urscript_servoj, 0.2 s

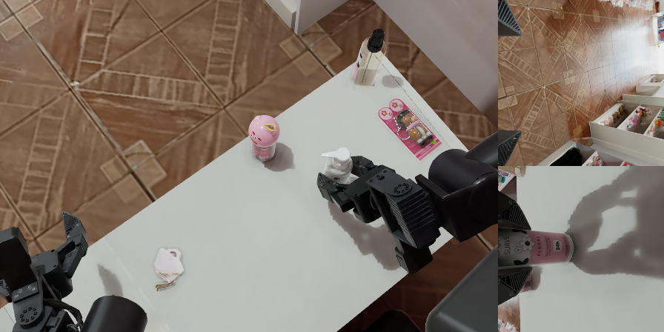R joints -55 -53 92 -132 80 2 82, 388 -129 72, 64 -5 -77, 7 100 0, 44. L joints -22 8 14 -111 -35 66 -59, 593 336 169, 79 -21 -58, -25 -97 0, 103. Camera 171 231 1209, 27 -20 -94, -61 -79 0
servoj([-0.9605, -0.9305, 1.5980, -2.3069, 1.4037, 0.0345, 1.4324]) # right
rq_move(146) # right
servoj([-0.3863, 0.1356, 0.2365, -1.9455, -0.6080, 1.1478, -1.0322]) # left
rq_move(0) # left

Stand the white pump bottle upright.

servoj([-0.9477, -0.9246, 1.6042, -2.2907, 1.4217, 0.0443, 1.4212]) # right
rq_move(180) # right
